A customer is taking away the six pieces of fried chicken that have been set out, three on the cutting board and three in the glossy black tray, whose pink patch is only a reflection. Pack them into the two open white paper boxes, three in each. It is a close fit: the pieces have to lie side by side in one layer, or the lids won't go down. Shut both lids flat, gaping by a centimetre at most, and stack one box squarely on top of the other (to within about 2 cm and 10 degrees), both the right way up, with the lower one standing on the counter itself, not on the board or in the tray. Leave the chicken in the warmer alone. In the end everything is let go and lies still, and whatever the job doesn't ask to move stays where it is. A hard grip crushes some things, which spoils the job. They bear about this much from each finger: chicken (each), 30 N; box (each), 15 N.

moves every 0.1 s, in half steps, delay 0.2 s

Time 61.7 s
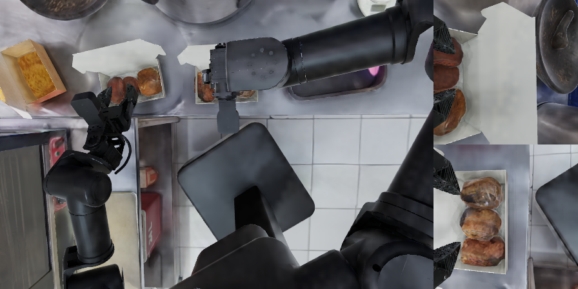C597 R501692274501600508400501496068e579592271 L417700270488572568598500518051e422645147

R510430530520500503500 L439492481487500498500
R505450523514500503500 L448492484487500498500
R501466516510500502500 L454492487489498500500
R500482511 L472492494494500500500
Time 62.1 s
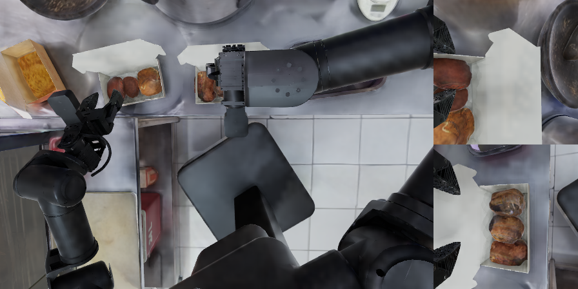C597 R504678280500597523400501496068e586587268 L407699266489579560598500518051e417642149

R496490507 L480494497497500500500
R496492507 L490498498
R496492507 L496496501
R496492507 L499496501
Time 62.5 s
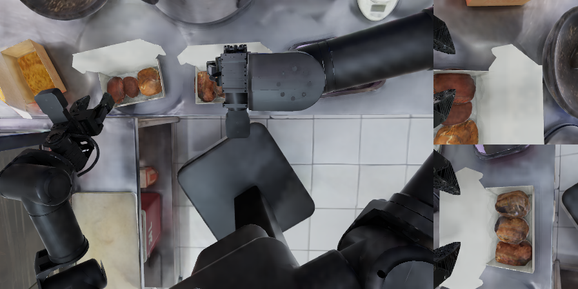C597 R505675281500597525400501496068e587586268 L402699264489582557598501518051e414640151

R496492507 L499496501
R497494503 L499496501
L499496501
L499498501
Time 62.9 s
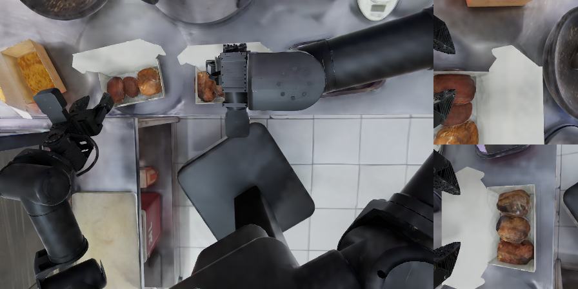C597 R505675281499597526400501496068e587586268 L401699264489582556598501518051e414640152

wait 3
R500500511
R500502523
R499502548
R499504565
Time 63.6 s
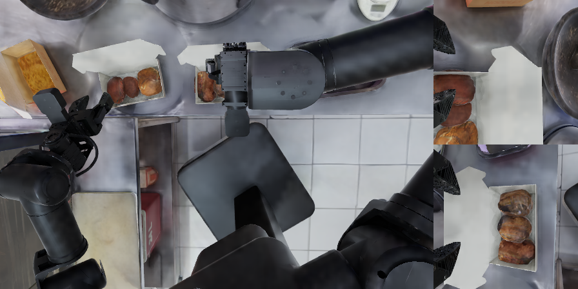C597 R504674283499597526400500496068e587586268 L401699264489582557598501518051e413640152

R498502581
R495502581
R494516559
R495534535
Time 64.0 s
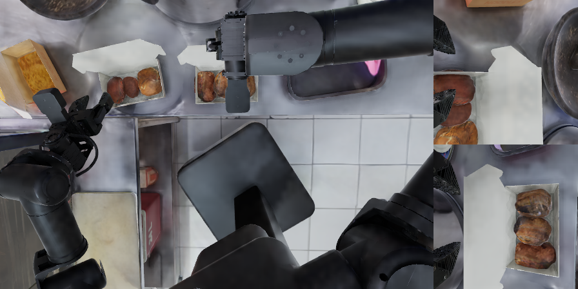C597 R505675296500597526400501496068e586585269 L401699264489582557598500518051e413640152

R498550507
R502560490
R502542459
R504520432
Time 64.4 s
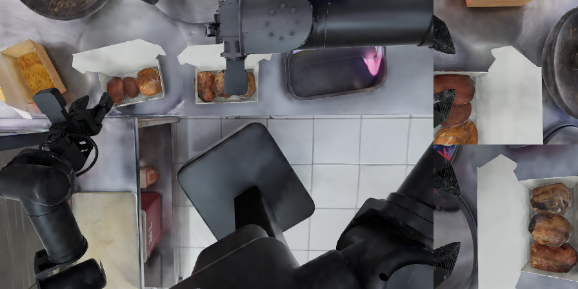C597 R504681303499596527400500497068e583586270 L401699264489582557598500518051e413640152

R503510417
R507510418
R508518417
R508524417
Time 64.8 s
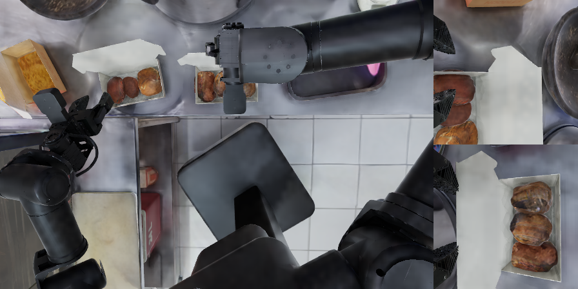C597 R504684292499596527400500497068e583589269 L401699264489582557598500518051e413640152

R505534419
R502540422
R504546429
R505550436
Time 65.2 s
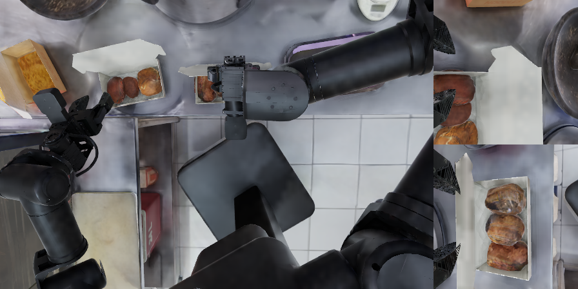C597 R504688278499596528400500497068e583593269 L401699264489582557598501518051e413640152

R505552448
R505552453
R503548466
R503544475
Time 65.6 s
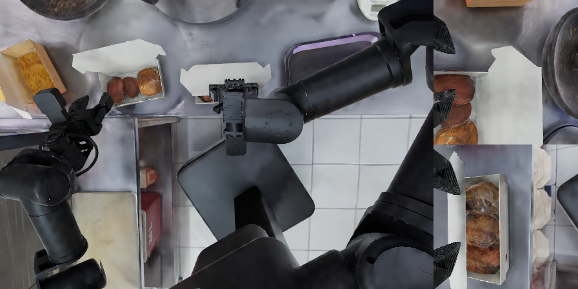C597 R505696269499596527400500497068e580598268 L401699264489582557598501518051e413640152

R503538483
R503534486
R502524490
R500516492
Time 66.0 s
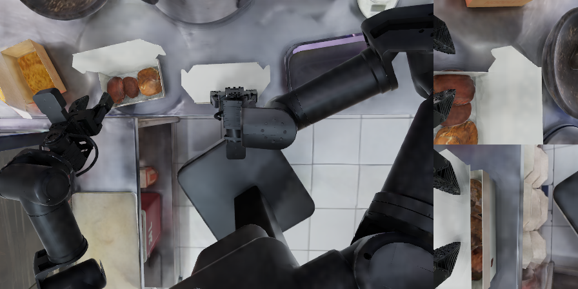C597 R505704265499596527400500497068e578603268 L401699264489582557598501518051e413640152

R502510493
R502508493
R502506493
R500504494
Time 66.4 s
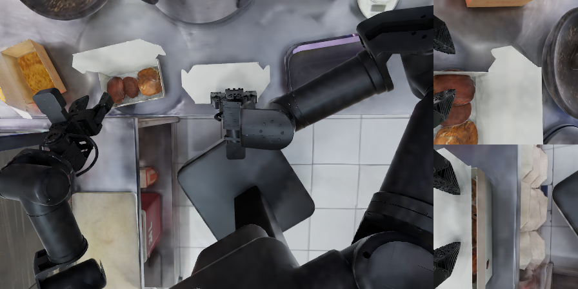C597 R505706265499596526400500497068e577604267 L401699264489582557598501518051e413640152

R500504494
R500504494
R501504496
R501502496
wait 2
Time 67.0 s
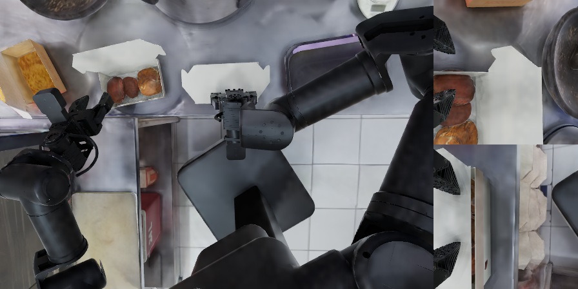C597 R505706264499597526400500496068e577604267 L401699264489582557598501518051e413640152

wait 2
R500502500
R500504500
R500506500
R500506500
R501506501
R500506503
R501506501
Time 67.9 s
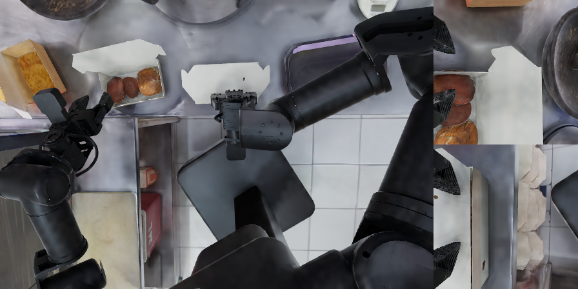C597 R505707264499597526400500496068e577605267 L401699264489582557598501518051e413640152

R500506500
R501506501
R500506503
R500500500
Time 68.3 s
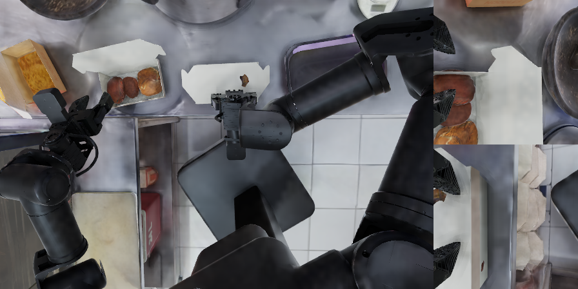C597 R505708264499597526400500496069e577605267 L401699264489582557598501518051e413640152

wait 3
R500484500500500500494 L500500500500500500494
R500466500500500500494 L500500500500500500494
R473450510504498501487 L500500500500500500487
R445442518510496502487 L500500500500500500487
R398460521517492506487 L500500500500500500487
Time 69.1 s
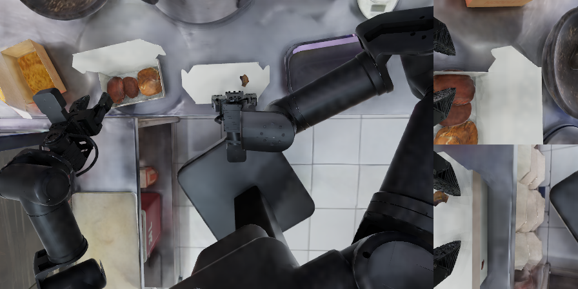C597 R505705263500597526400501496064e576604268 L401699264489582557598501518046e413640152

R368482522521490507487 L500500500500500500487e487492498
R360494519521490505487 L500500500500500500487e486490497
R358494518521490505487 L496502499500500500487
R358494521523490506487 L501500501500500500490
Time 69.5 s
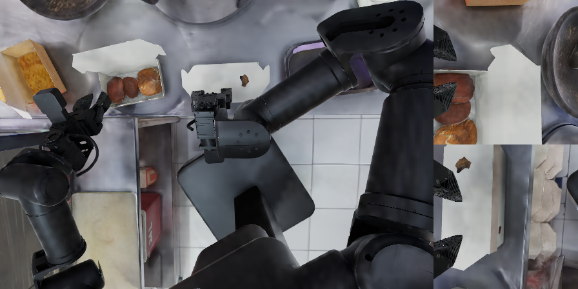C597 R486699267497593537400501491048e561608270 L401698264489582557598500518030e413639151

R361494521524490505487e370506487 L500500500500500500494
R380494517520490503487e386496483
R397492514517490503487
R431494512511494503488
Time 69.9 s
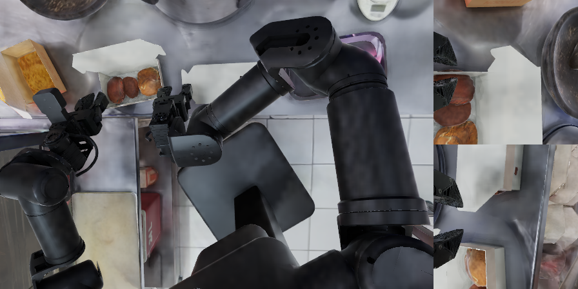C597 R460699271492586550401500485031e537612268 L401698264489582557598501518019e412639151

R456494506507498502492
R479496507 Le489492500
R491496506 Le489492500
R497496506
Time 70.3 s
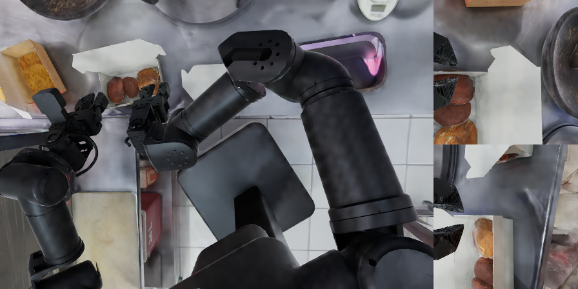C597 R448699272490583555402500481018e526612265 L401698264489581557598500518018e411638151

R499496504
R499496504
R499496504
R499496504
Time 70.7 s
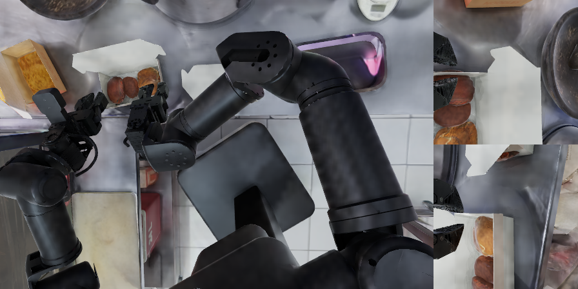C597 R447699272490582556402500481018e525612265 L401698264489582557598501518018e410638151

hold
hold
hold
hold
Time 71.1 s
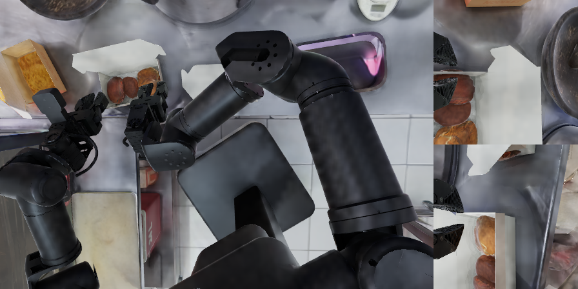C597 R447698272489582556402500481018e525612265 L401698264489582557598500518018e410637151

R500506506 L499508504
R500514508 L498514507
R500518508 L498516507
R500520506 L498514510
R499520504 L498516510
R500520503 L500516511
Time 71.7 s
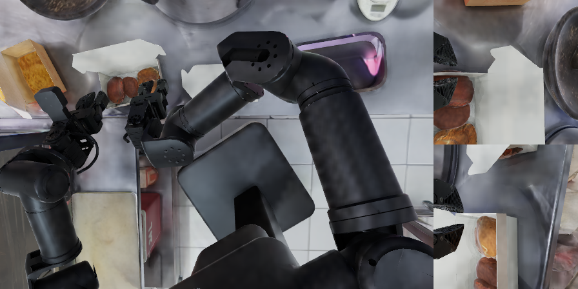C597 R447700275490582556402500482018e525612265 L401701265489582557598501518018e410637152

R499520501 L503516509
R500522500 L501516507
R500522500 L500518506
R501524499 L500518506
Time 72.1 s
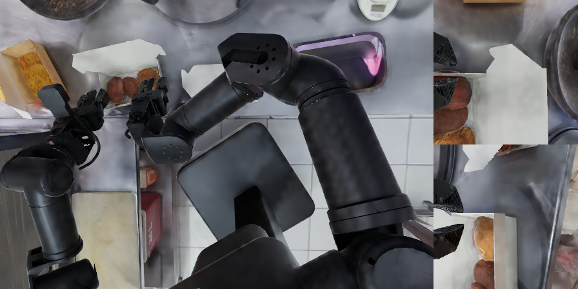C597 R447703277490582556402500482018e525614264 L400704267489581557598501518018e410637153

R500524497 L501518507
R500524497e506520489 L503518506
R500522497e506520489 L503518506
R501522499 L503518506
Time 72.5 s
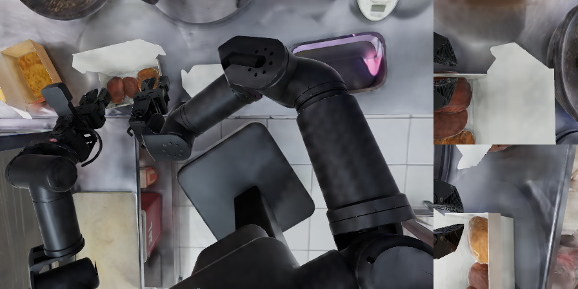C597 R446707278490582556402500481018e525615263 L400708268489581557598501518018e411637154

R500514500 L501510504
R497506497 L504506499
R497504494 L504502499
R497504494 L504502499
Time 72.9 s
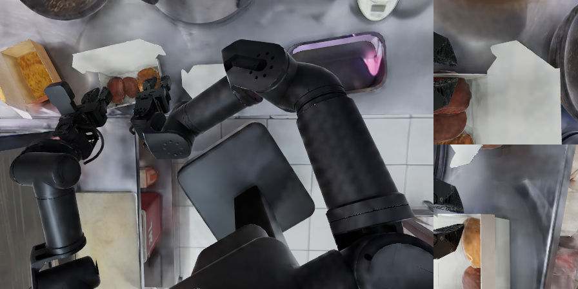C597 R447710278490582556402501482018e525618262 L399710269489581557598501518018e411637155

R497502494 L504502499
R499502496 L504502499
L503502500
hold
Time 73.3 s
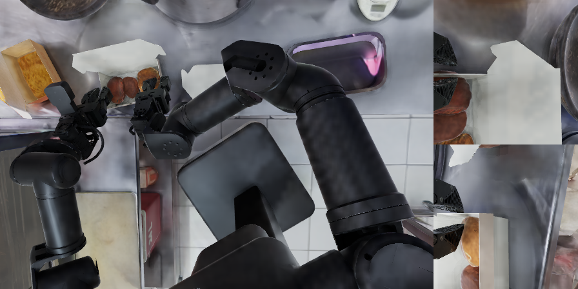C597 R447710278490582556402500481018e525618262 L399710269489581557598501518018e411637155

hold
hold
R500500500500500500494 L501502499499500499494
R500500500500500500494 L501502499499500499494
R500500500500500500490 L500500500500500500490
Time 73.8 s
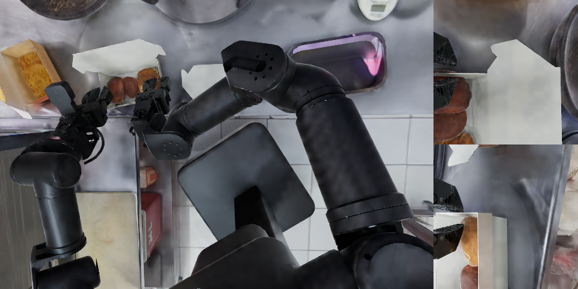C597 R446710278490582556402500481017e525618261 L400710269489581557598501518017e411638155

R500500500500500500492 L497500500500498500491
R500500500500500500495 L497500500500498500494
hold
hold
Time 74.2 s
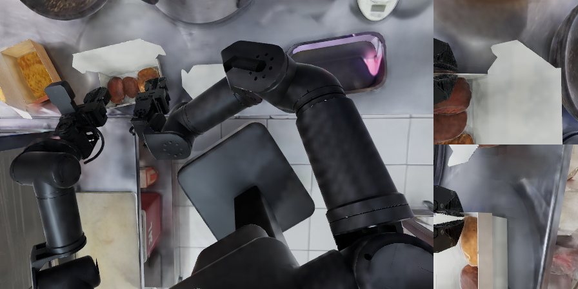C597 R446710278490582556402500481005e525618261 L399710269489582557598501518005e411638155

hold
hold
L503500500500500500506
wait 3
R500490500 L503492500
R500482500 L503482500
R497458503 L500460503
R494438506 L497438506
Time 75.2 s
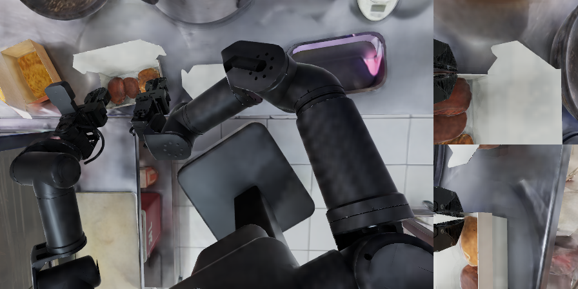C597 R447710277490583556402501481004e525617262 L400710268489582556598500519004e411638155

R491426508 L493424510
R491424508 L493420510
R501430507 L501426513
R511436506 L511434514
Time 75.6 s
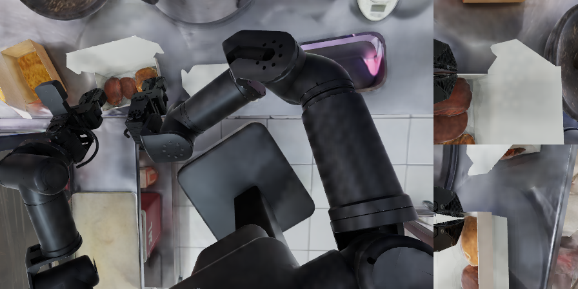C597 R447699277491583555402501481004e527613265 L401700267489583555598500519004e411637156

R535454505501502501500 L535450513504504501500
R551468503 L551462515504504501500e510504510
R572486502501504501500 L572480511503504500500e515508510
R582492501501506501500 L582490512503506500500
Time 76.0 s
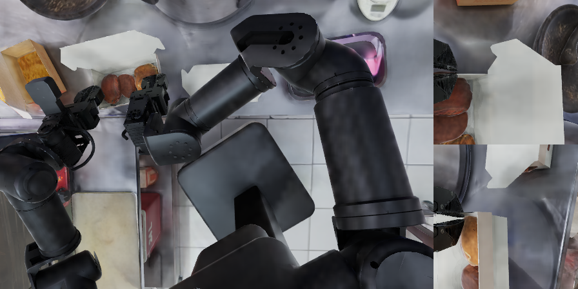C597 R452689277491582556402501482004e532608270 L406690268489582556598501517004e413638158

R588498498e558478516 L589494511501506499500
R591500496499504499500e556474515 L589494508501506499500
R588494501500504500500 L586492511503506500500e520508512
R586494500500506500500 L586492511503506500500e514504511
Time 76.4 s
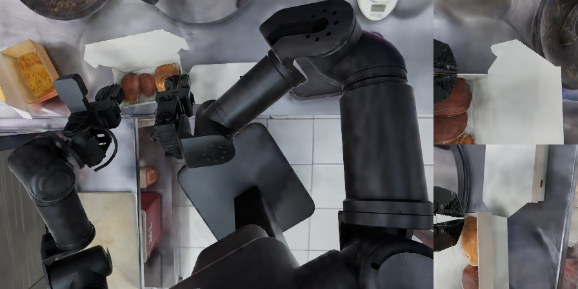C597 R469689276492582556401500486004e544606272 L422689269491582556599501514004e418640161

R588496498500506500500 L588494510501506499500
R588496498500506500500 L588492510501506499500
R591498496e567478497 L590494510501506499500e522504517
R591498496500506500500e567476494 L589494508501506499500e515500519
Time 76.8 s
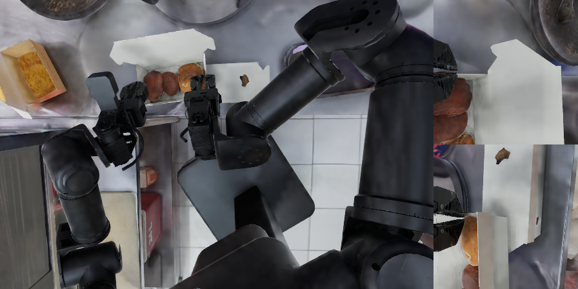C597 R486688276494582557401500489004e557603273 L439689271493582557599501511004e424643163

R586496500 L588494510501506501500
R586496500500506500500 L586494511501506501500
R589496500500508500500 L589494508501506499500e522498523
R588496498500506500500 L588496507501506499500e515496524
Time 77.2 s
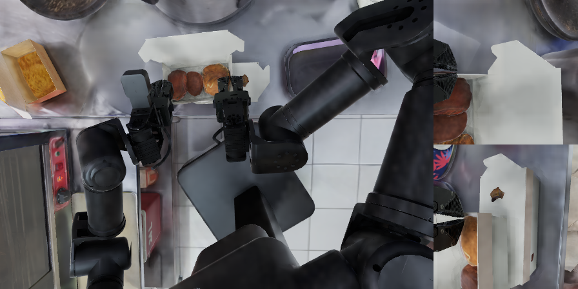C597 R504688275496582557400500492004e572599271 L457688272495582557600501507004e430644167

R572502497 L572502508501506501500
R557508498500504500500 L558506508
R530516499 L528514506e490492510
R510522499 L511520503e472490505
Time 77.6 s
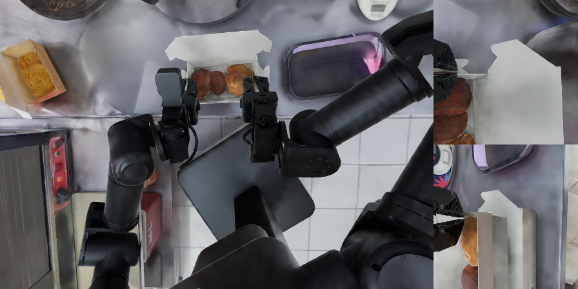C597 R520688275498582557400501496004e585596267 L473689273497582557600501504004e434644170

R497518500 L496516504
R494512500 L496510504
R494504500 L494502506
R494500500 L494498506e486494505
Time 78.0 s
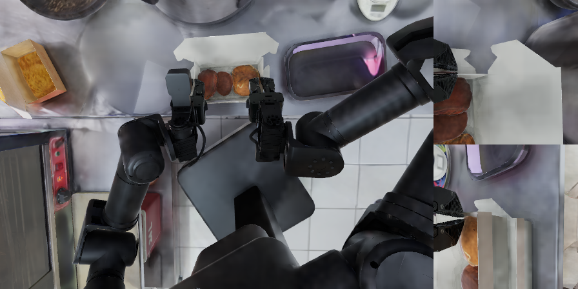C597 R523692274499582557400501497004e586596265 L476693272498582557600500503004e433643171

R493498501 L494496506e486494505
R493498501 L494496506
R493496501 L494496506
R494496503 L494494506
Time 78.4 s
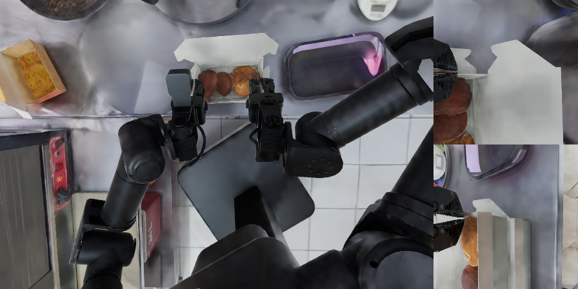C597 R523693274499582557400501497004e586597266 L476693272498582557600500503004e431642172

R496498501 L496496504
L497496503
L500498503
L500498503
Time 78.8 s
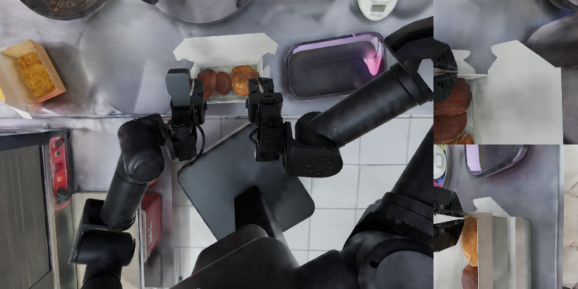C597 R523693274499582557400501497004e586597266 L475693273497582557600501503004e431642172

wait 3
L500502500500502500500
R499504499 L499504501
R499506499 L500506500
R499506499 L499506499e479490507
R500506500 L500506497e476488507
R500506500 L500506500
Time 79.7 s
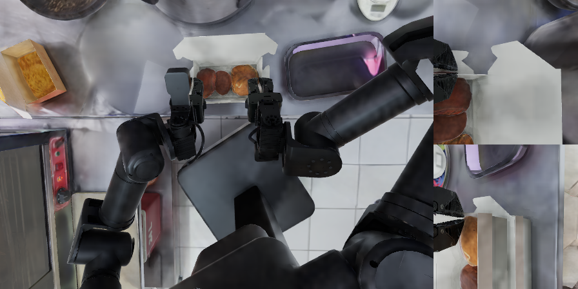C597 R523693274498582557400500497004e586597266 L475693273498582558600501503004e430642172

R501506499 L501508499
R501506499 L500506497
R500506500 L500506497e484492504
R500506500 L501508499e482490504
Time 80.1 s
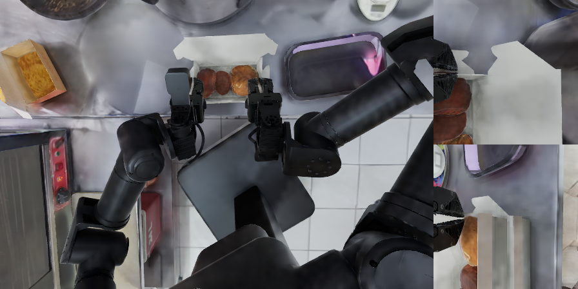C597 R523694274498582557400500497004e585598266 L475694274498582558600501503004e428640173

R500506500 L499506499
R500506500 L500506497
R500500500 L500500500
hold
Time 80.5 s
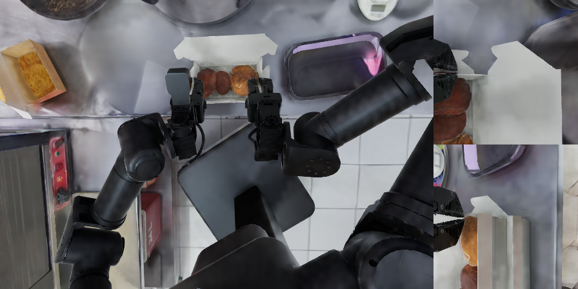C597 R523694274499582557400500497004e585598266 L475695274498581558600501503004e426639174

R503500500
hold
hold
hold
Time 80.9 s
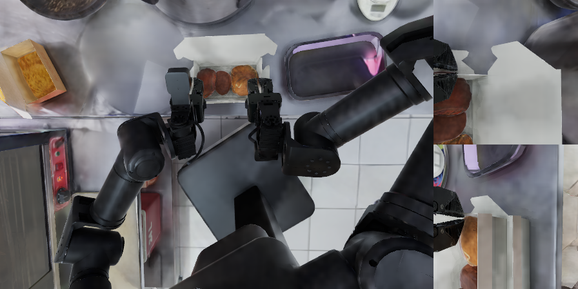C597 R522694274498582557400500497004e585598266 L475694274498582558600501503004e426639174

hold
R501500501500500500516 L500500500500500500515
R501500501500502500516 L500500500500500500515
R503500500500502500512 L500502500500500500512
R506502500501500499505 L499502499500500500505
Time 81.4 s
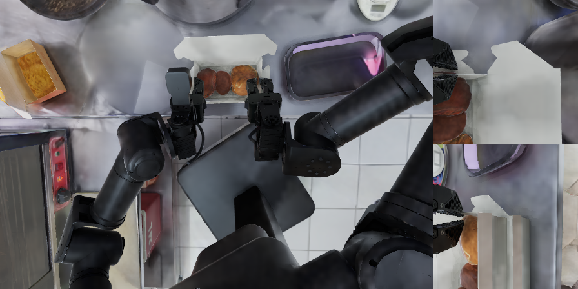C597 R522694274498582557400500496011e585598266 L475694274498582558600501503010e426639174

R504502499
R506504497 L496502499
R503504497
hold
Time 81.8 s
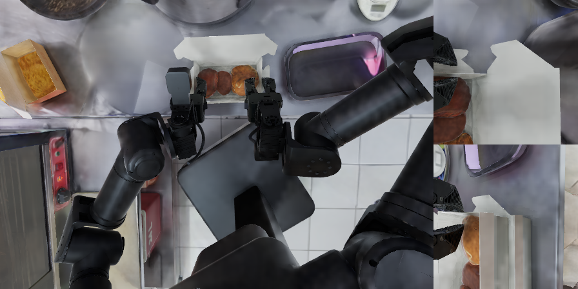C597 R522694275498582558400500496019e585598266 L475694274498582558600501502018e426639174

R501496499 L500492497
R500488497 L500484494
R499458493 L499456490
R500434489 L496434484
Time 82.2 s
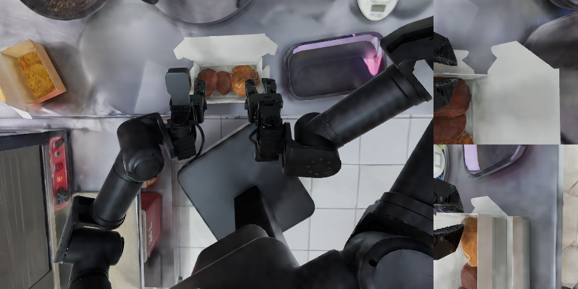C597 R523694274498582557400500496019e586598266 L475693273498582558600501502018e425639174

R487422498496502501500 L465438473506496500500
R479420507493502501500 L433452460508492500500e443494450
R459412529493502504500 L403474441507488502500e430492420
R451412539490502504500 L392478438508486500500
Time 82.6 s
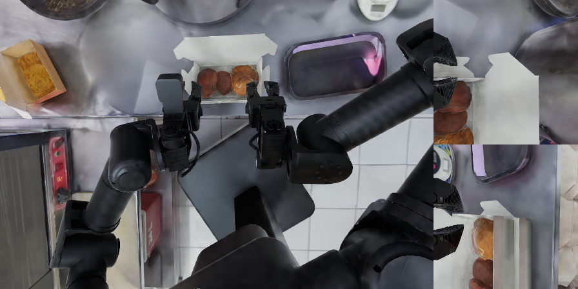C597 R522682271500584554400502497019e589592265 L471682268497581559600500504018e421638170

R441406549493502507500 L400486441506488500500
R441404549494500506500 L413488448506490500500
R447416552494500506500 L444490465506492500500
R453426560497500506500 L462496478501494501500
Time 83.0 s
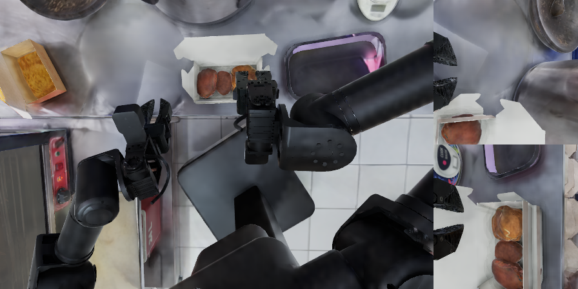C597 R515668276501589545400502498019e591583266 L451678257492578563599500512018e409636154

R471454576 L487498490
R483476586 L494498497
R496492588
R497494589
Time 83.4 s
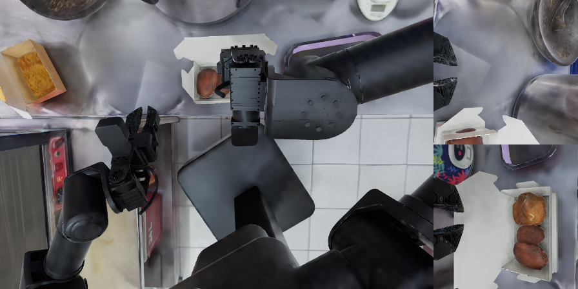C597 R507657287499591541400501497019e590576267 L445677253490577563599500515018e405634147

R499512565
R499528540
R500546508
R501554496
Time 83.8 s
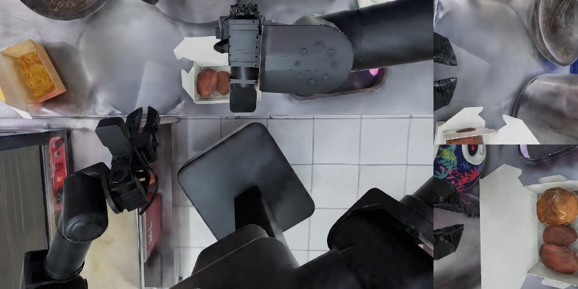C597 R507659301499590543400500498019e590575267 L445677253490577563599500515018e405634147

R502536465
R502516439
R500506422
R500506419
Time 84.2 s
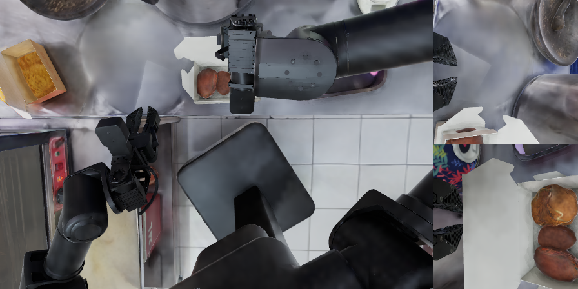C597 R507666299499590543400500499019e588577268 L445677253490577563599500516018e405634147

R501514418
R501520421
R501530424
R501536429
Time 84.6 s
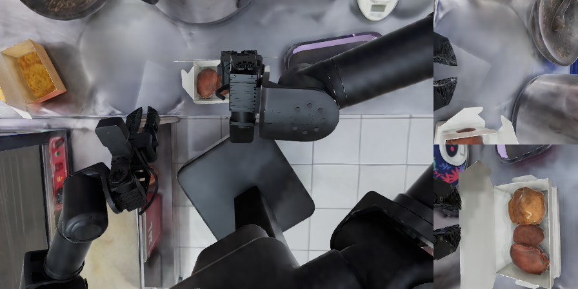C597 R507667284499590544400500499019e586581269 L445677253490577563599500516018e405634147

R501544435
R502548439
R502550451
R503550460
